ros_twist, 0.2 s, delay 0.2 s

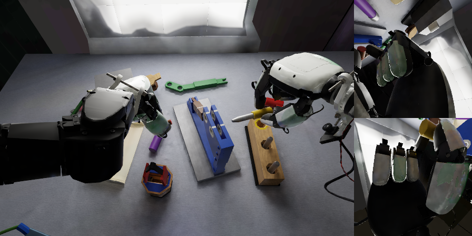R 426 -138 135, -8 80 -60, -97 -21 -15, 14, tips 47 91 67, 47 51 70, 23 73 8, 36 71 -7, 49 71 -22. L 424 71 105, 15 -72 -68, 93 33 -15, 10, tips 29 -91 73, 28 -53 75, 18 -73 13, 35 -70 1, 50 -70 -13. Camera 166 30 500, 57 2 -82, -2 -100 -4

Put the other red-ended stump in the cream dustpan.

right_twist: {linear: {x: -0.012, y: -0.012, z: 0.004}, angular: {x: 0.00, y: 0.00, z: 0.00}}
right_gripper: {position: 0.000}
right_thumb: {thumb_x: 0.000, thumb_y: 0.000, thumb_z: 0.000}
right_index: {index_x: 0.000, index_y: 0.000, index_z: 0.000}
right_middle: {middle_x: 0.000, middle_y: 0.000, middle_z: 0.000}
right_ring: {ring_x: 0.000, ring_y: 0.000, ring_z: 0.000}
right_little: {little_x: 0.000, little_y: 0.000, little_z: 0.000}
left_twist: {linear: {x: 0.011, y: 0.054, z: -0.021}, angular: {x: 0.06, y: -0.14, z: 0.05}}
left_gripper: {position: 0.000}
left_thumb: {thumb_x: 0.000, thumb_y: 0.000, thumb_z: 0.000}
left_index: {index_x: 0.000, index_y: 0.000, index_z: 0.000}
left_middle: {middle_x: 0.000, middle_y: 0.000, middle_z: 0.000}
left_ring: {ring_x: 0.000, ring_y: 0.000, ring_z: 0.000}
left_little: {little_x: 0.000, little_y: 0.000, little_z: 0.000}
